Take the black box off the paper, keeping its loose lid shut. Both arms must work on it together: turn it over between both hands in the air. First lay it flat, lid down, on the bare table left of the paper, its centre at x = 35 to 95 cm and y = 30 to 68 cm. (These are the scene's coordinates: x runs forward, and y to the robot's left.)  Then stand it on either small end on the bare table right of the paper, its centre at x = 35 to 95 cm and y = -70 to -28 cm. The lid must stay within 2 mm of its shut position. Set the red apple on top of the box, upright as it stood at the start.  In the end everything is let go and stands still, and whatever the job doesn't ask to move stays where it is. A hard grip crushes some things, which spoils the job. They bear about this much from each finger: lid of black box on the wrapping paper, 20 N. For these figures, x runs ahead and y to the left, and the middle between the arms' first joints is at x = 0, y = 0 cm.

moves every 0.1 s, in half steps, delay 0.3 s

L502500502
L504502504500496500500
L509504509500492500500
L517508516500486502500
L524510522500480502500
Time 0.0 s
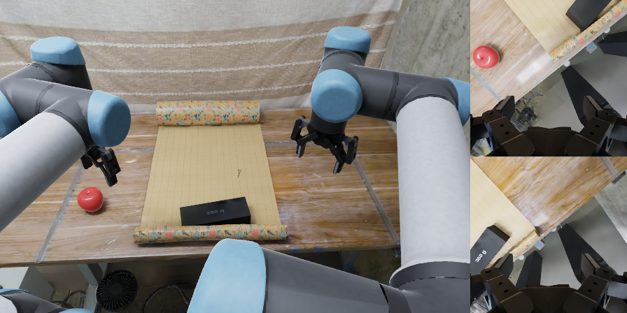C542 R552629386499600498579500439085 L425630378497600498580501440085

L531514529500474502500
L539516536502468504500
L546520542502464504500
L554524547502458504500
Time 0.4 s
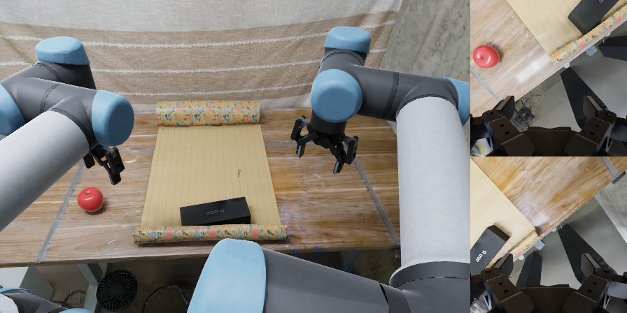C542 R552629386499600498579500439085 L426631380497600498582501443085

L564528550504454504500
L569530553503448506500
L577534555503444506500
L583538556505442507500
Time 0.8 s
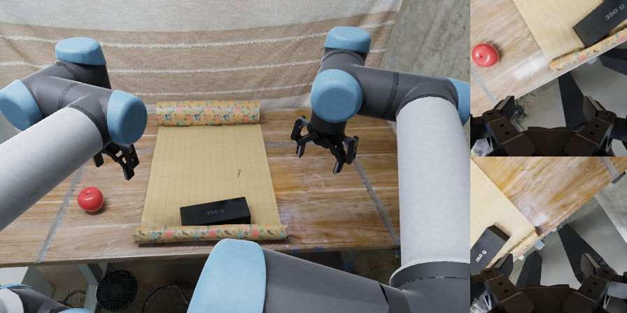C542 R552629386499600498579500439085 L432633385496600499590503457085

L589542556505438507500
L595544555505436507500
L601548554507434507500
L606550550508432505500
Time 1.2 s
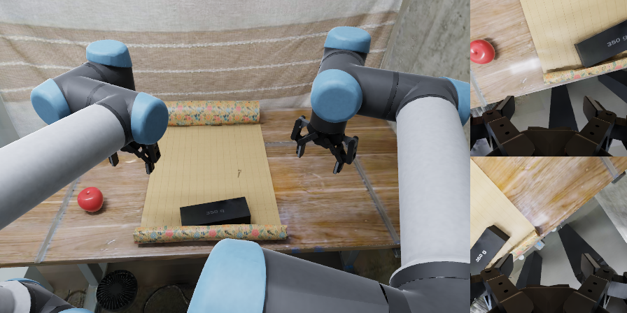C542 R552629386499600498579500439085 L441637391494600499597506478085

L610554546510432505500
L615556543510430505500
L617558539510430505500
L617560535512430505500
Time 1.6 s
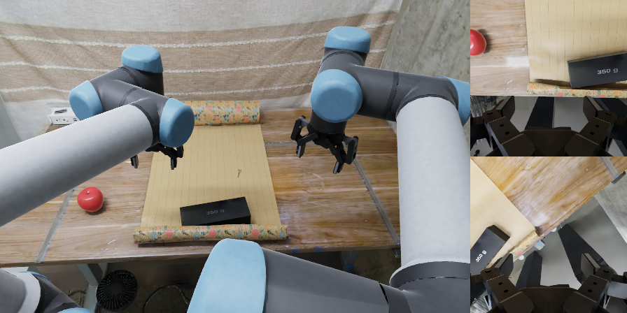C542 R552629386499600498579500439085 L453642398491600500599509506085

L618562531512432505500
L618564525512432505500
L617564521512434503500
L613564515512436503500
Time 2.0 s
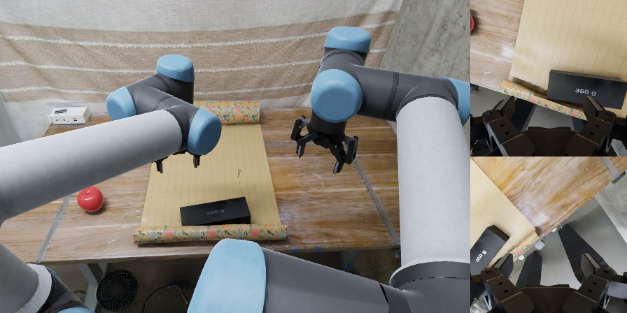C542 R552629386499600498579500439085 L465648402490599501594509532085

L610564510512438503500
L606562506512440501500
L600560503512444501500
L594558501512448501500
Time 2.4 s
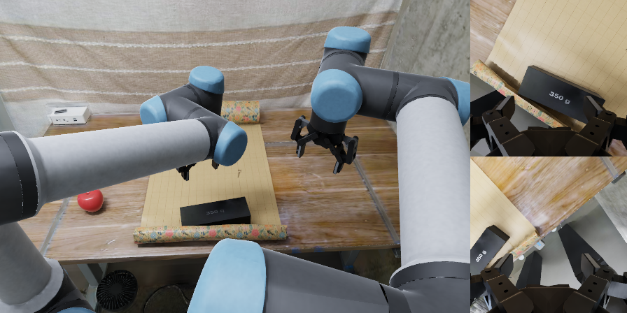C542 R552629386499600498579500439085 L480656406487599503580508560085

L589554498512452501500
L581550495510456501500
L571546495510460501500
L561542494508466501500
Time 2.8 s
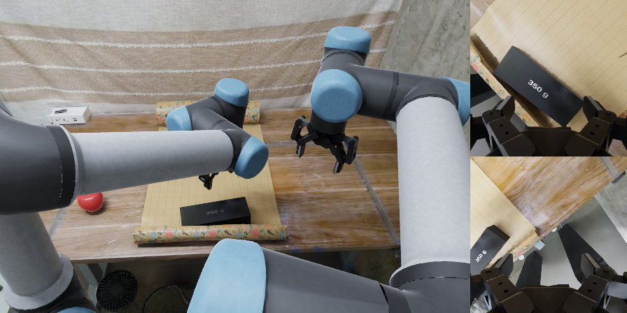C542 R552629386499600498579500439085 L493663407486599505563505578085

L551536495506470501500
L541528494506478501500
L529520495504484500500
L518514496502490500500
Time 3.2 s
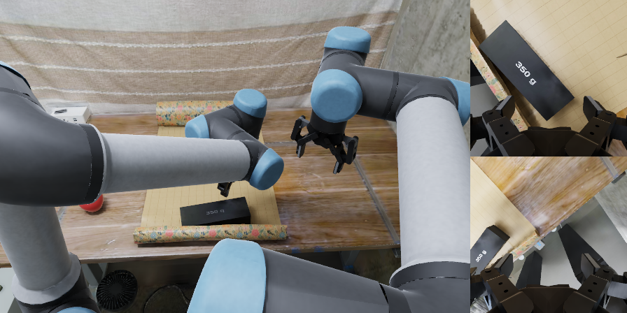C542 R552629386499600498579500439085 L501668406485599506550502587085

L510508497
L506506499
L502504498
L502504500
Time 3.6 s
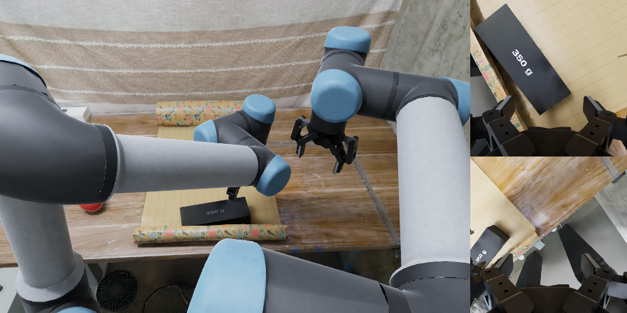C542 R552629386499600498579500439085 L505671406484599507542500591085

hold
hold
hold
hold
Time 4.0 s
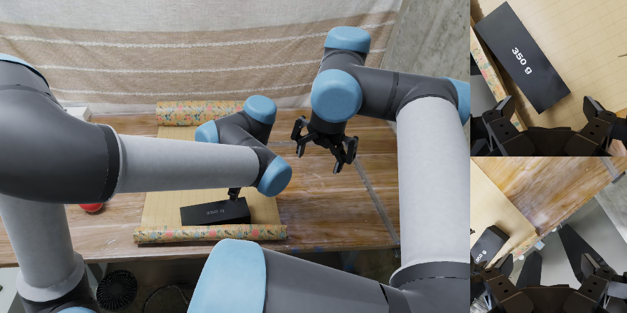C542 R552629386499600498579500439085 L506672405484599507541500591085

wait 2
L500502500500496500500
L502512498500486500500
L504526498500470500500
L506544499500452498500
L508558499500436498500
L508568499500424498500
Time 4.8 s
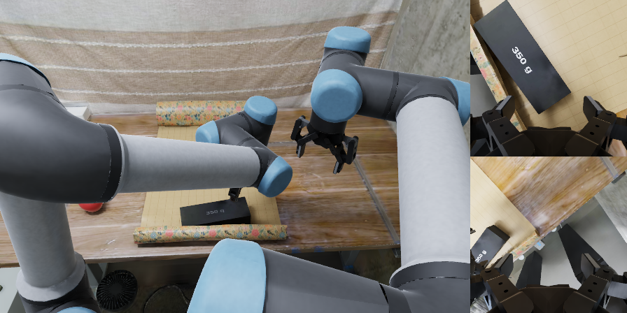C542 R552629386499600498579500439085 L506672405484599506539500592085

L506572497500420500500
L504572496500422502500
L504564496500430502500
L502550498500446502500
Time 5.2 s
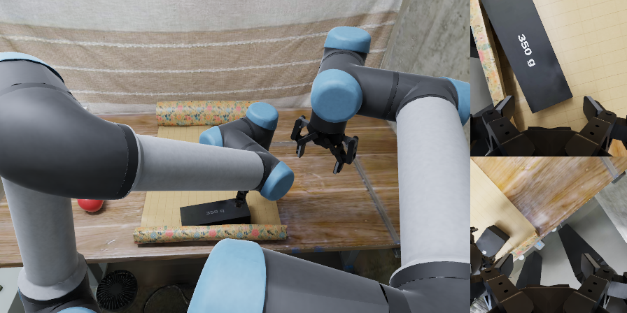C542 R552629386499600498579500439085 L507679405484599502516500599085

L500532500500464502500
L500518500500478500500
L498510502500488500500
L498504502
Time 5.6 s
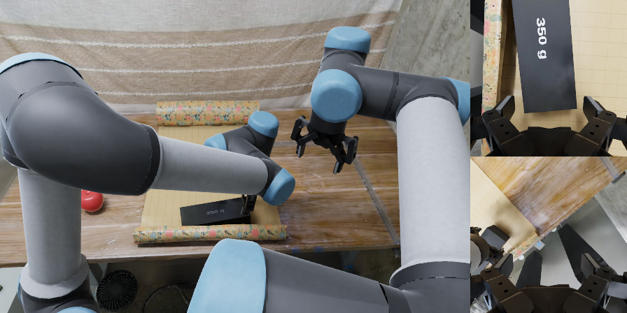C542 R552629386499600498579500439085 L508686405483599498489500599085

L498502502
hold
hold
hold
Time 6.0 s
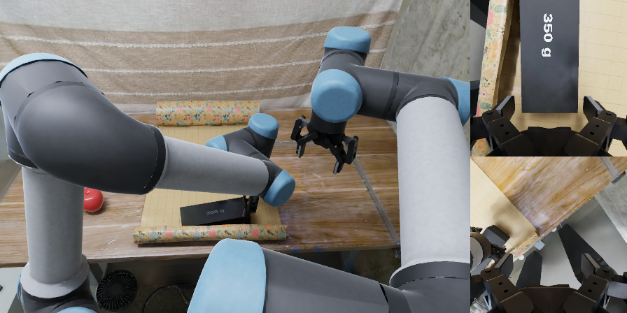C542 R552629386499600498579500439085 L508688404483598496480500598085

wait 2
L500500500
L500502500
L498506500
L498508500
L496514498
L496518498
L494522497
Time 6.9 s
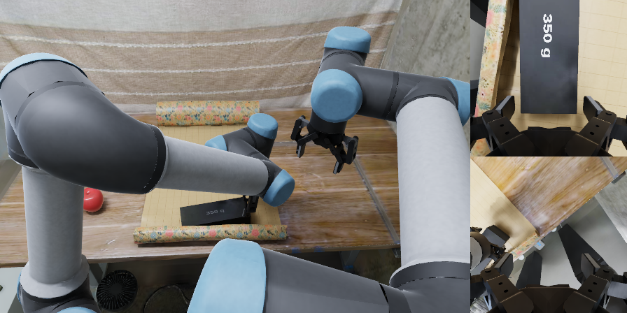C542 R552629386499600498579500439085 L508688405483599496479500598085

L492524497
L492526497
L492526495
L492520495
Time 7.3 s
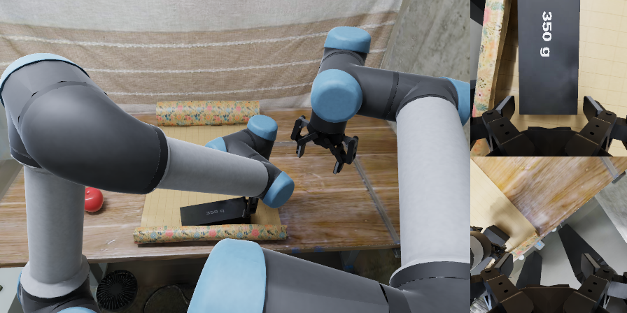C542 R552629386499600498579500439085 L508690405484599497480500598085

L492520495
L492518497
L492518497
L494518497
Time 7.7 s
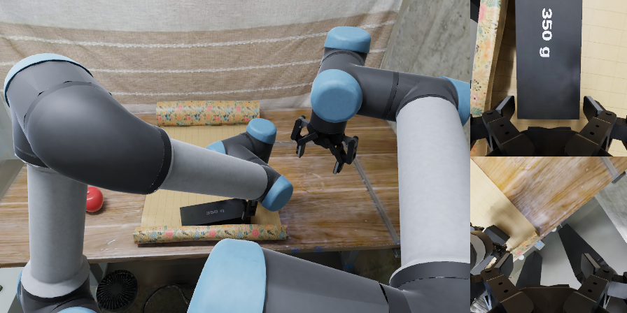C542 R552629386499600498579500439085 L508692405484599497480500598085

L494518497
L494516497
L494516497
L494514497
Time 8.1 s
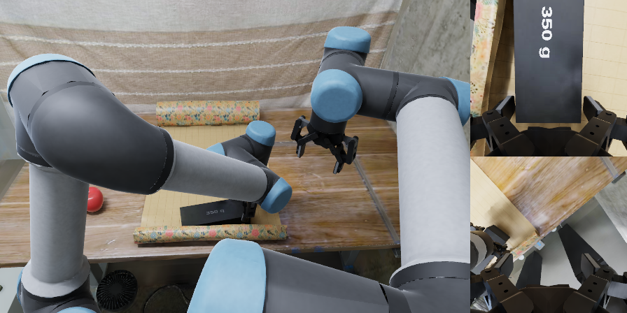C542 R552629386499600498579500439085 L507694405484599497480500598085

L494514497
L492512497
L492512497
L492512497
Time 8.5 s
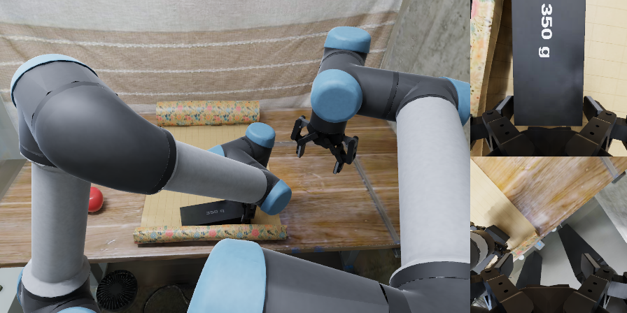C542 R552629386499600498579500439085 L507695405484599496480500598085

L494512495
L494512495
L494512495
L494512497
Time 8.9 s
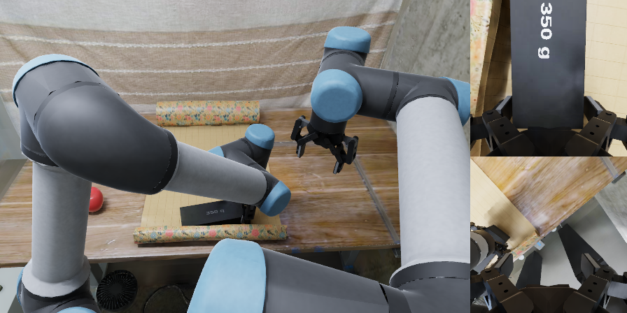C542 R552629386499600498579500439085 L507696405484599496480500598085

L494512497
L494510497
L494510497
L494508497
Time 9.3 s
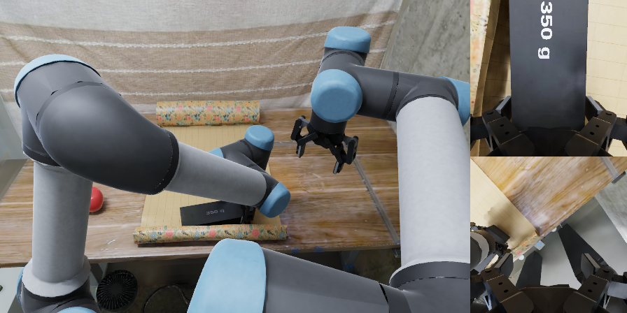C542 R552629386499600498579500439085 L507697405484599496480500598085

L496508498
L496506498
L496504498
L496504498500500502466
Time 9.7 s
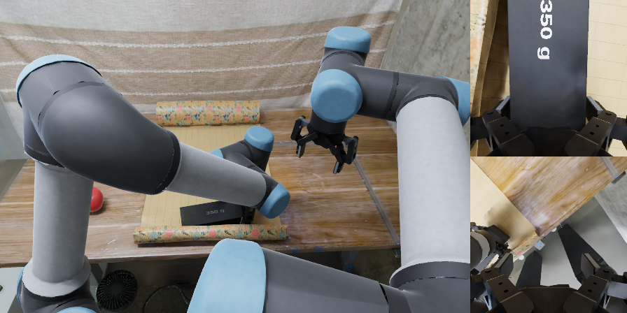C542 R552629386499600498579500439085 L507698405484599496480500598085

L496504498500500502466
L496504496500500502466
L496502496
L498502496500500500476
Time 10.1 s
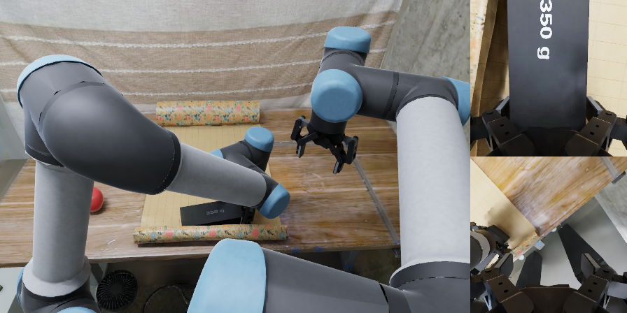C542 R552629386499600498579500439085 L506698405483599497480500598085

L498502496500500500477
L498502498500500500477
hold
hold
hold
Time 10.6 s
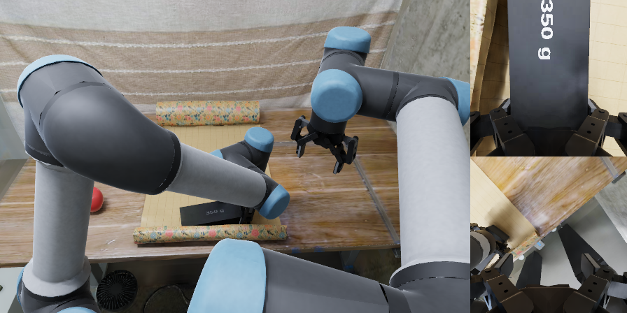C542 R552629386499600498579500439085 L506698405483599497480500598074

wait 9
L498500498498502500490
L498498498
L498492500500506502490
L498488502500508502490
R498498502498500502500 L498478504500512502490
R497498506498500504500 L499468508500518500490
R495494510493502507500 L501458510500522500490
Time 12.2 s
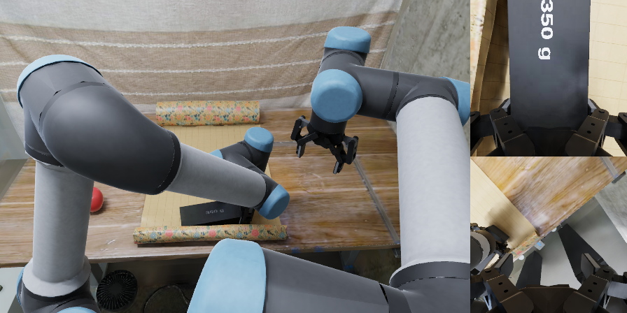C542 R552629386499600498579500439085 L506698405483599497480500598074

R493492515493502511500 L501450512500526498490
R492490517491504513500 L501448512500526498490
R492488521489504515500 L501446512500528498490
R492486523488504517500 L501444512500530498490
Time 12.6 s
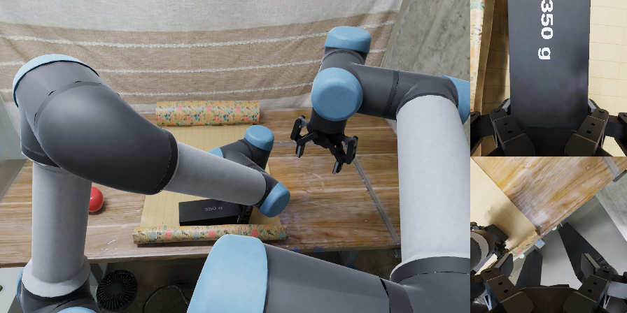C542 R551629386498600497579500439085 L505697405482598497486500599074

R492486525486504519500 L499444512502532498490
R492486521489504515500 L501450510502528498490
R492486523489504515500 L499448510502528498490
R492486523489504515500 L499448510502530498490
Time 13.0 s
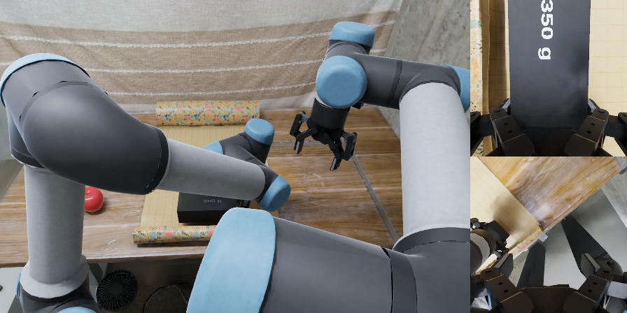C542 R550628389491599492578502437085 L505691406482598499499501600074

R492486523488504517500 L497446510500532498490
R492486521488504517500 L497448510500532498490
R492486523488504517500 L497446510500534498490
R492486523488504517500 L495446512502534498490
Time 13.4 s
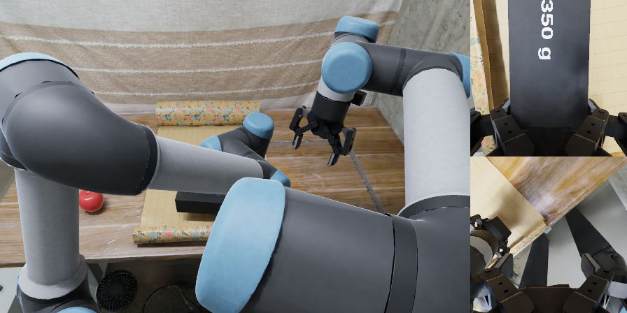C542 R549627391484598487577504436085 L504686407482598501511501599074

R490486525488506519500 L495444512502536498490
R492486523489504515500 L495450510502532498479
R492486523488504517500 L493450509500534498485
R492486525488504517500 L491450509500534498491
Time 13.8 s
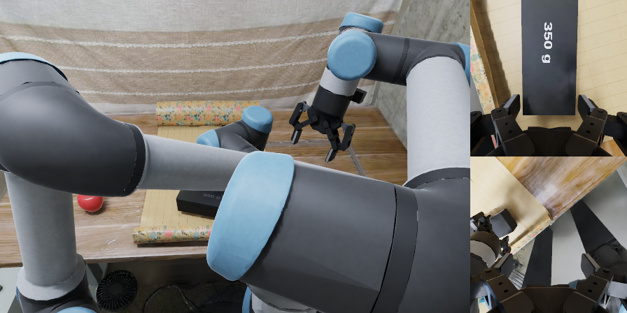C542 R548626393478596483575506435085 L503681408482598503523501597072

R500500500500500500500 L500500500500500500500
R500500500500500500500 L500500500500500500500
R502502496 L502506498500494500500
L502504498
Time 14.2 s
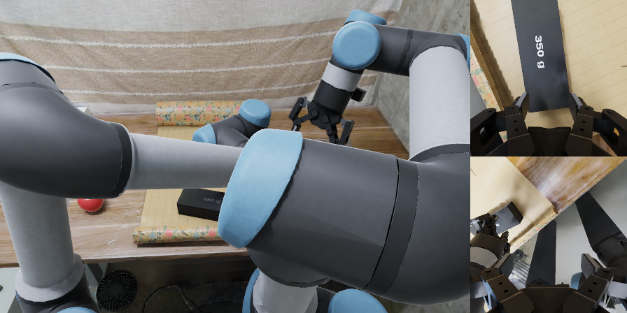C542 R546624396470593478574508433085 L502676409483598506538501593051

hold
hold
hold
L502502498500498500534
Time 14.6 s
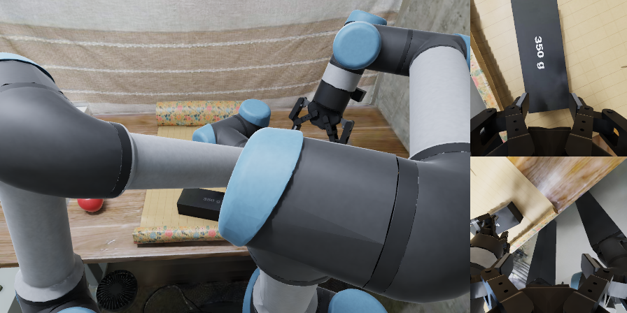C542 R547625396470593478574508433085 L502676409483598506537501593051

L502504498500498500534
L504512498500494500534
L504520498500492500534
L506528497500486498524
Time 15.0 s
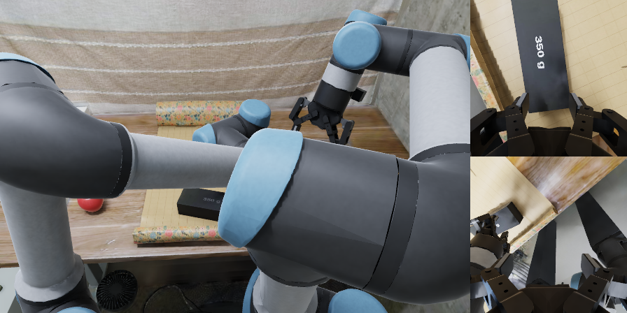C542 R547625396471593479574508433085 L502676409483598506536501593051

L507534495500484498509
L509538495502482498500
L509542495502482500500
L506542497502484500500
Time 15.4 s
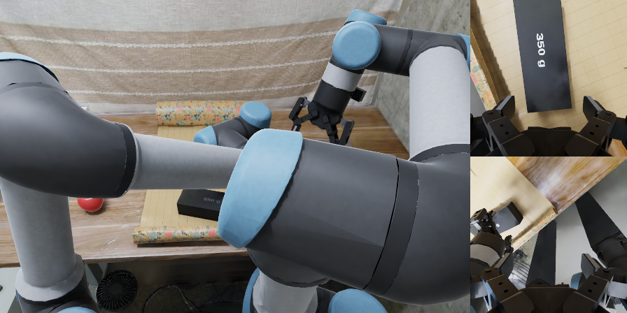C542 R547625396471593479574508433085 L503678408483598505534501594084

L506540497500486500500
L502538498500490500500
L502534498500494500500
L500532500
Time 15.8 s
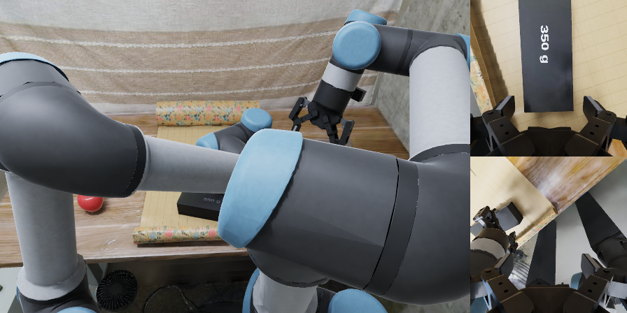C542 R547625396471593479574508433085 L504683408483598504526500597085

L498530500
L496528500
L496526500
L496526502
